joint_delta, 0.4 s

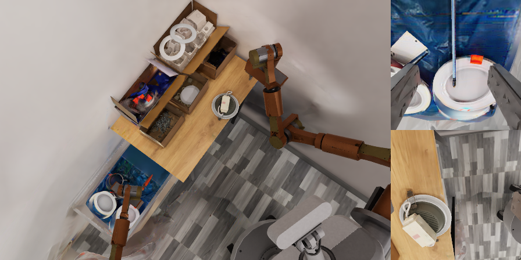R joints 9 98 115 -89 147 -132 -121, 564 -305 153, -1 -1 -100, -97 -25 1, 84. L joints 4 59 -36 -60 -47 79 30, 526 445 -264, -5 11 -99, -93 -36 1, 45. Camera 317 171 1295, 20 -13 -97, -56 -83 -1

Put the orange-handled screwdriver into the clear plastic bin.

L499481488449496535482501
